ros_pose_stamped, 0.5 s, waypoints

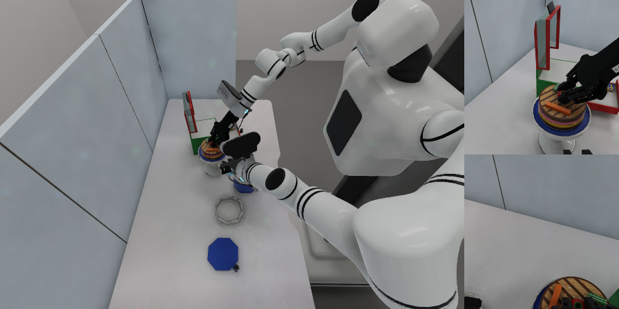R 450 -95 164, 59 27 -76, 42 -91 0, 20. L 394 8 175, 38 -67 -64, -87 -50 0, 16. Camera 375 431 730, 0 -64 -77, -100 -1 0
right_pose: {position: {x: 0.4503, y: -0.0950, z: 0.1643}, orientation: {x: -0.915, y: -0.204, z: -0.341, w: 0.074}}
right_gripper: {position: 0.0198}
left_pose: {position: {x: 0.3938, y: 0.0082, z: 0.1747}, orientation: {x: 0.784, y: -0.454, z: 0.365, w: 0.214}}
left_gripper: {position: 0.0159}

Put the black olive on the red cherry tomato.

right_pose: {position: {x: 0.4437, y: -0.0986, z: 0.1862}, orientation: {x: -0.914, y: -0.204, z: -0.342, w: 0.075}}
right_gripper: {position: 0.0267}
left_pose: {position: {x: 0.3941, y: 0.0081, z: 0.1747}, orientation: {x: 0.784, y: -0.454, z: 0.365, w: 0.214}}
left_gripper: {position: 0.0155}
